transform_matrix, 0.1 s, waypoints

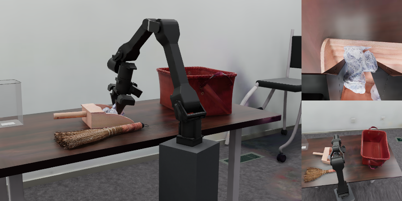R 405 -80 33, 24 7 -97, -86 48 -17, 33. Camera -568 901 338, 62 -76 -19, -78 -63 0
matrix: -0.452 -0.860 0.236 0.405 -0.875 0.480 0.071 -0.080 -0.174 -0.174 -0.969 0.033; gripper: 0.033

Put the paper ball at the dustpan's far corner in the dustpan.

matrix: -0.467 -0.852 0.239 0.417 -0.868 0.492 0.059 -0.062 -0.167 -0.180 -0.969 0.034; gripper: 0.000
